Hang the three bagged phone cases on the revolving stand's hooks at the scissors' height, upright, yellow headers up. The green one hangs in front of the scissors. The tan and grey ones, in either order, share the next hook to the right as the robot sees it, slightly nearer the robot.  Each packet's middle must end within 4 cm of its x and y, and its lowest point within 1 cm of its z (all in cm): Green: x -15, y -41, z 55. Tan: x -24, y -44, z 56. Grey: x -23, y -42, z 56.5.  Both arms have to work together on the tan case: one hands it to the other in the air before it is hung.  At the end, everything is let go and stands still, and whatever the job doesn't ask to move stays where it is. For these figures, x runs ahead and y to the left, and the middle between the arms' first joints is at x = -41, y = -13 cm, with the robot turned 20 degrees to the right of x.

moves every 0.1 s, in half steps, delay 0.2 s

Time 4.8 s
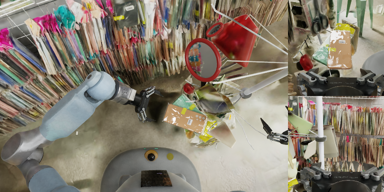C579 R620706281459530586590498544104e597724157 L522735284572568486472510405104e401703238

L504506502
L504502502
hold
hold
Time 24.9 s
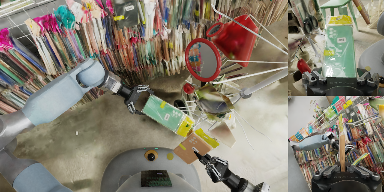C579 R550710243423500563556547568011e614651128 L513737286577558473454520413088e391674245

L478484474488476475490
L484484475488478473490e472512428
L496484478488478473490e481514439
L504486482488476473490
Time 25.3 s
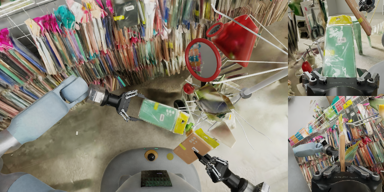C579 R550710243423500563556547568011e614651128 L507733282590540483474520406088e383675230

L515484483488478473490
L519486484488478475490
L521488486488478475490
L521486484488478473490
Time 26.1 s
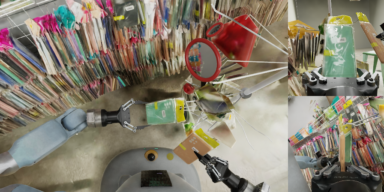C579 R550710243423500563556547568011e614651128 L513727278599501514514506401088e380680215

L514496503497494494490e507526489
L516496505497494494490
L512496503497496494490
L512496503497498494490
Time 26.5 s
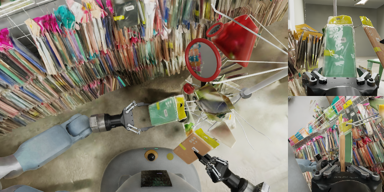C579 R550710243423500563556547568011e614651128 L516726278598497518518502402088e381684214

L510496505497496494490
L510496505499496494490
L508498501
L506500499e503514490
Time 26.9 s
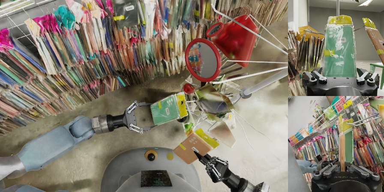C579 R550710243423500563556547568011e614651128 L518726278597493521521500402088e382686214

Le501510488
hold
hold
hold
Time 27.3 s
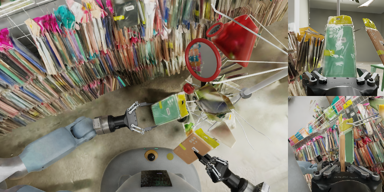C579 R550710243423500563556547568011e614652128 L518726278597492521521500402088e382689214

R505508510 L508508505
R512514519 L515518509
R512514521502502498490 L519520508
R512512521504504498490 L519518506500498498490
R510512519504504498490 L518516504500500496490e518538496
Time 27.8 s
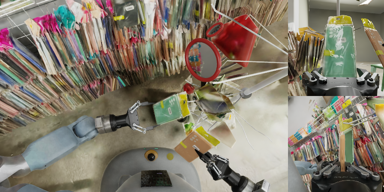C579 R551712246423500564556547568011e615654129 L520727279597492521521500402088e384691215

R510514519506502495490 L518516502499500494490e520542494
R512512519506502495490 L517514507
R512512521506504495490 L519514506501500494490
R520512526513506487490 L521512508501500494490
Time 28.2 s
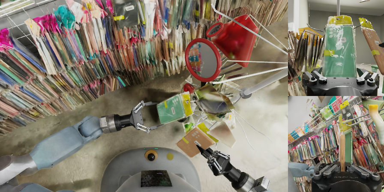C579 R554715250424500565559543568011e616659130 L525731280597489521521500402088e387698215

R529510532522508480490 L521516506501500494490
R535508537526510476490 L533514507503502484490e546566494
R538508539524510476490 L545516508504502476490e570590492
R535504537524510478490e471550490 L545516514504500474490
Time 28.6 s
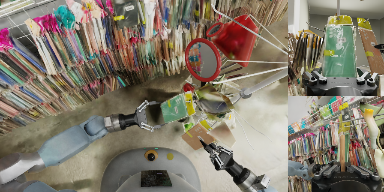C579 R558717255427501568566528570011e615665130 L529733281597484520520500402088e392704217

R531504529521508482490e467552489 L537512515504500478490
R524502526517508486490 L529510514502500482490e565562486
R513500515509504491490 L515508509501500490490e548548470
R506500505 L511506509501498492490
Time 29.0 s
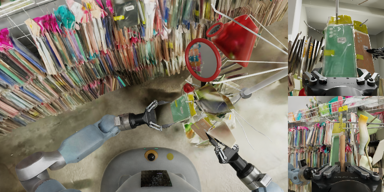C579 R564718261431500573573508568011e611673128 L538735282593467517518500402089e405719217

Re484514495 L511506511501498492490
Re481516494 L517504507501500490490e546536480
L512506505501500492490e548538470
L509506509499498494490
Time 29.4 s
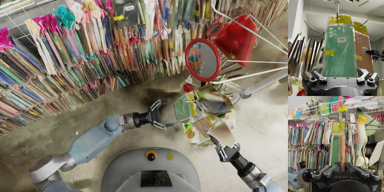C579 R565719262432500573573504568011e609676128 L541736283590461516518500402088e413726214

L505506510500498496490
L506502505501500494490e538524477
Re488510495 L508500505501500494490e548528470
Re486512495 L507502507
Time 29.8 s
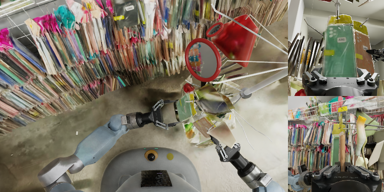C579 R565718263432500574574504568011e607677127 L543737283589457516518500402088e421731211

L501504506
Le511506493
Le511506493
hold
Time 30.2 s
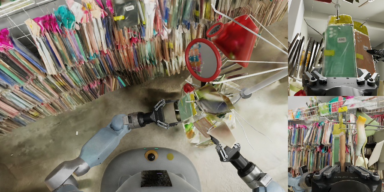C579 R565718263432500574574504568011e606678127 L544737284588455516518500402088e426735207

hold
hold
hold
R500500500500500500522 L500500500500500498516
R500500500500500500522 L500500500500500498516
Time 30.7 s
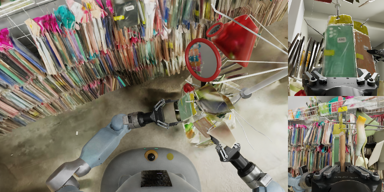C579 R565718263432500574574504568011e606678127 L544737284588455516518500402088e427735206

R500500500500500500519 L500498502500500500514
R500500500500500500506 L498498502500500500505
hold
hold
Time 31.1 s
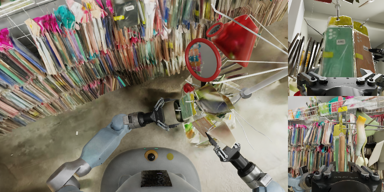C579 R565718263432500574574504568031e606678127 L544737284587454516518500402103e428735206

hold
R513500485 L470498497
R527500470 L439496493500498500500
R535502465 L427498490e481496445
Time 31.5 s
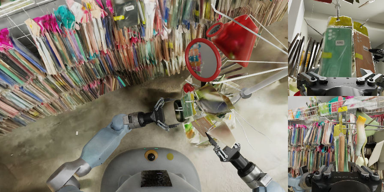C579 R566718262432500573573504568031e605677126 L543736284587454516518499402103e427735204

R535502463e468486481 L434484500498492502500e492500434
R533502459e462492479 L437470520496486500500
R529502469498504502500 L449468518498490500500
R512500473496504504506 L462462527496488502500e495496462
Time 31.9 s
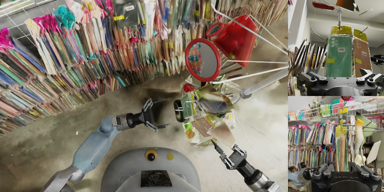C579 R571718255432500573573504568031e602674124 L530735284587455520521499402103e423734197

R498496472496504504506 L469454537494484503500e504500455
R494494472496504504505e466478483 L466442543496480500500
R494494482e477488488 L480462524498490502500
R483494485495504506509 L480466522498490502500
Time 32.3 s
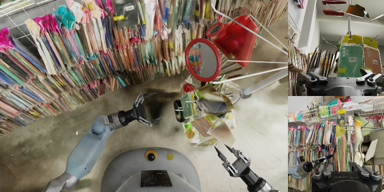C579 R573718249434500575575507566037e597671121 L522727291585458530531496405103e420732191

R470490483493506509508 L477458536496484502500e502498478
R462490477493506511506 L471446541496482502500e504498476
R473492484495504508500 L480460526498488500500
R471494490495504506507e494464495 L480462526498488502500
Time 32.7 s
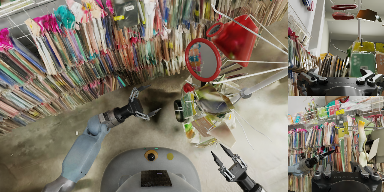C579 R570717245436500577576513563045e591666118 L517719298583460540541494409103e419731187

R465492491495506506507e495458494 L475460538494484505500
R455490486493504511505 L470444543496482504500
R469492491495502508500 L482462524498490502500
R470494501497504506500 L482464526498488502500
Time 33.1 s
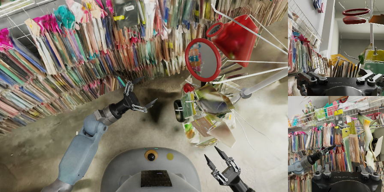C579 R564715243439500579578519560051e587660116 L512711306579463550551492414103e418730185

R462496507496504504500e504478500 L473462540494482503500e507502491
R455492508497504506500e512472503 L468448543494478505500e509504491
R468492503497502506500 L482464526496486502500
R470492507497502506500 L482462524498486502500
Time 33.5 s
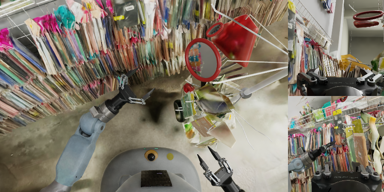C579 R557715244442500581579523557052e585656116 L507704313573467560560490421103e417730184

R463496515496502504500 L473462540494480503500
R454492520499502506500e514500503 L470446545494476503500
R471492515e533494507 L484462525498486502500
R467492511498502504500 L484460525498486502500
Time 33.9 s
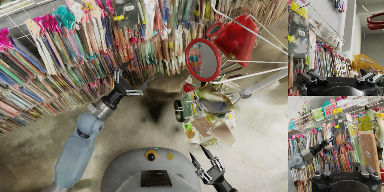C579 R549714246443500582579528554052e584655116 L501696322563473572572488432103e419731185

R457496516496504504500 L474460542494478505500
R456490520497504508500e514508503 L473446540496476504500
R450490524497504508500e527514508 L473446540494472505500e537522529
R438490523497502508500 L472446543492468505500e549526538
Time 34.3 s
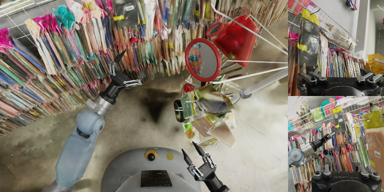C579 R542714249445500584580531552052e586657116 L496690329554478581581487443103e422733188

R457488518499502506500 L482454526498480502500
R485490509e533504509 L488458523496480502500
R496496502e551496514 L481468534490470505500
R494496497 L496462518498482502500
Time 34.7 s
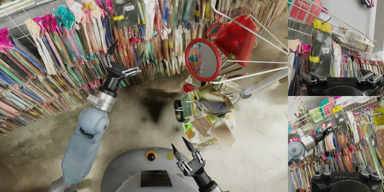C579 R535713253447500585580534550052e588660117 L490684337537485592591488461103e429736195

L499468516496482502500
L490476523492474505500
Re525498508 L501466514496482502500e509498559
Re527498510 L503474512494478503500e512494567
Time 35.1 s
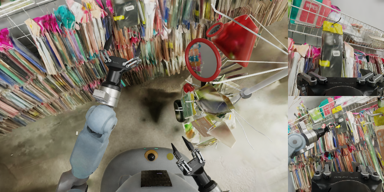C579 R534713253446500584579534551052e593659118 L487678342520490597597489479103e437739204

L505478512493472507500
L516480505496482504500
L516486503494482503500e531494554
L510490501492476505500e529490562
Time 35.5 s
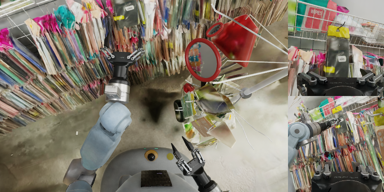C579 R534713253446500584579534551052e596659119 L487674344504495600599491495103e444739216

L522484500494480505500
L516492501498490502500
L512490503498492504500e486478551
L506492501494484505500e490470567
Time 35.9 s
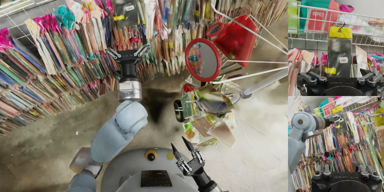C579 R534713252446500584579534551052e596659119 L488673344490500600599493510103e448736228

Re510500503 L512484501497482506500
Re510500505 L516488501496486504500
L512494501498492502500e505482536
L506494501
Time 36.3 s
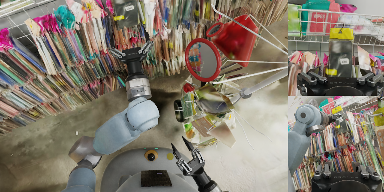C579 R534713252446500584579534551052e597659119 L488672344479503598598496521103e448732237

L504498502
hold
hold
hold
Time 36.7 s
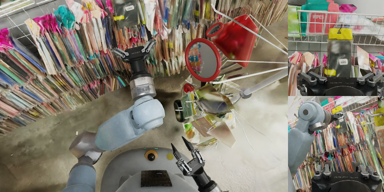C579 R534713252446500584579534551052e597659120 L489671345477503597597497523103e448729241

L496502528
L490502551
L482502552e465472531
L486500541500500500495e460470530
L489498535502500502495
L493500531
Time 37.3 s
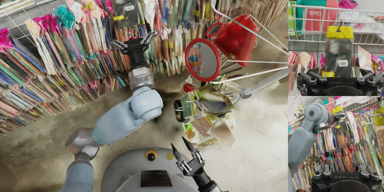C579 R534713252446500584579534551052e597659120 L487672354477503597597496523102e445726245

L492502527
L492500521e474476520
L495498512e470474521
L497494510
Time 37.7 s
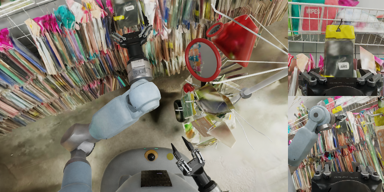C579 R534713252446500584579534551052e597659120 L486673359478503597597496522099e441723248

L501498510
L497502510
L497500510e485486509
L497500510e481482512
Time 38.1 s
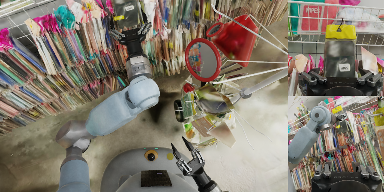C579 R534713252446500584579534551052e597659120 L486672361477503597597496523099e438720251

L497496510
L501500506500500500460
L500500502500500500460
L502500500500500500469
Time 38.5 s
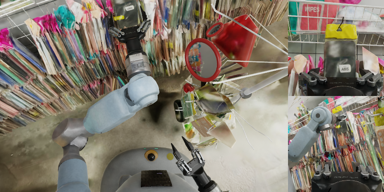C579 R534713252446500584579534551052e597659120 L485672363477503597597496523094e436718252

L502500500500500500477
L500500500500502500477
L500500500500502500477
hold
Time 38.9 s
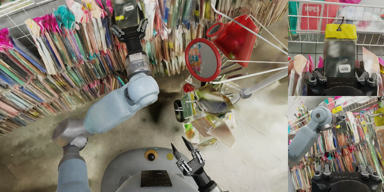C579 R534713252446500584579534551052e597659120 L485672363477503597597496523082e436718252

hold
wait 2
L501492494
L501486488
L508484475
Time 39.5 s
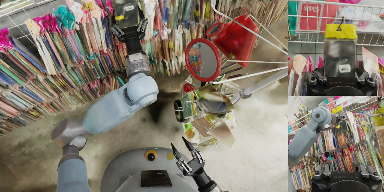C579 R534713252446500584579534551052e597659120 L485672363478503598598496522082e435718252

L513486465
L519490460
L521492462
L519486468
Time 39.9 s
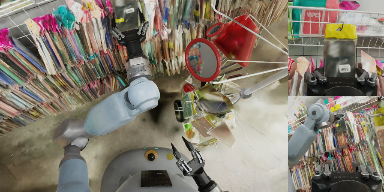C579 R534713252446500584579534551052e597659120 L487669357477502597597496523082e437719252

L516480475e509492511
L517480470e511494511
L519476462
L524510454500514502490
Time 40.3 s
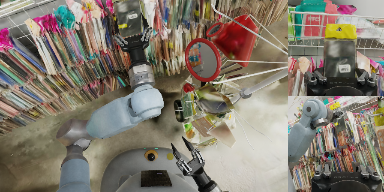C579 R534713252446500584579534551052e597659120 L489666351477503597597496523082e438720251

L522542452496528502490
L509540467496520502490
L511534463498520502490
L520544456496530502490
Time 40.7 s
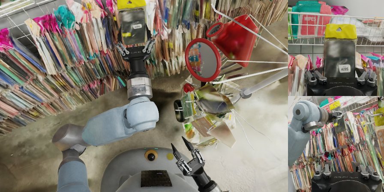C579 R534713252446500584579534551052e597659120 L493670343490504599599498511082e432721246

L511538465496522502490
L513532463496520502490e429476468
L520540454496526502490e414464459
L514536457496522504490
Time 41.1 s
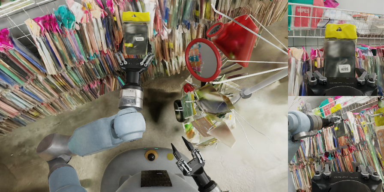C579 R534713252446500584579534551052e597659120 L496677337505506600600499495082e420720238

L518538454496520502490
L526542450496524502490
L520544452496522502490e436460457
L518540450496522502490e440456457
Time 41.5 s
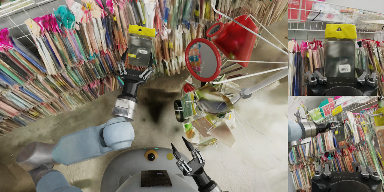C579 R534713252446500584579534551052e597659120 L501686327524509597597501476082e404713228

L523542446496524504490
L522542448496522504490
L521542446494522503490
L523542442494522503490
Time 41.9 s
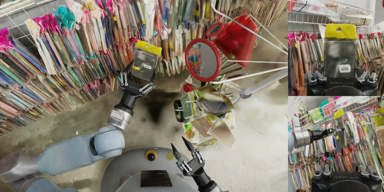C579 R534713252446500584579534551052e597659120 L505693317539511591592502460082e393705219

L521540442496522502490
L523542442496522502490e474470454
L521544442496522502490e478472456
L519542442496520502490
